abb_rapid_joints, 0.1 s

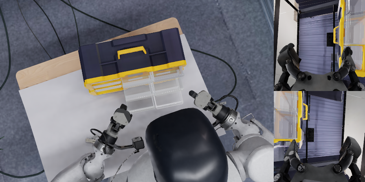R joints -142 -51 94 -129 -166 36 -8, 268 -172 377, 79 59 18, -25 4 97, 120. L joints 59 -26 -5 -121 167 35 -34, 303 67 379, 64 -74 20, 26 -4 -97, 119. Camera 126 90 1815, 15 -5 -99, -34 -94 0
T_ROB_R: MoveAbsJ [-141.8,-51.2,94.3,-129.4,-166.5,35.6,-7.7], vmax, fine, tool0;
T_ROB_R: g_MoveTo 119.8;
T_ROB_L: MoveAbsJ [58.5,-26.5,-4.6,-121.4,166.7,34.7,-34.0], vmax, fine, tool0;
T_ROB_L: g_MoveTo 118.5;

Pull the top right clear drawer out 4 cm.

T_ROB_R: MoveAbsJ [-142.9,-50.9,95.2,-130.0,-166.1,35.8,-7.7], vmax, fine, tool0;
T_ROB_R: g_MoveTo 120.2;
T_ROB_L: g_MoveTo 120.2;
